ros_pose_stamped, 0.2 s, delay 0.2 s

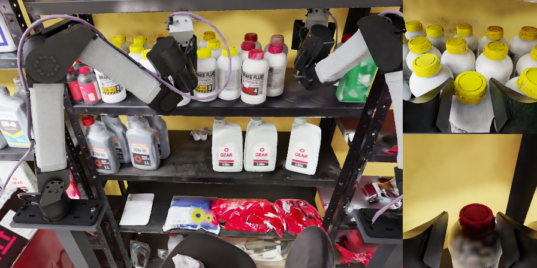R 554 -283 145, 90 -33 30, -34 -94 -1, 66. L 372 151 152, 95 28 15, 28 -96 -2, 49. Camera -411 2 450, 80 9 -59, 8 -100 -4
right_pose: {position: {x: 0.5544, y: -0.2832, z: 0.1451}, orientation: {x: 0.581, y: -0.104, z: 0.796, w: 0.137}}
right_gripper: {position: 0.0657}
left_pose: {position: {x: 0.3716, y: 0.1506, z: 0.1519}, orientation: {x: -0.645, y: -0.085, z: -0.751, w: 0.116}}
left_gripper: {position: 0.0492}

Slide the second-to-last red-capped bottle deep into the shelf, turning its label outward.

right_pose: {position: {x: 0.5113, y: -0.2826, z: 0.1498}, orientation: {x: 0.574, y: -0.096, z: 0.802, w: 0.132}}
right_gripper: {position: 0.0658}
left_pose: {position: {x: 0.3691, y: 0.1430, z: 0.1552}, orientation: {x: -0.647, y: -0.033, z: -0.759, w: 0.065}}
left_gripper: {position: 0.0757}
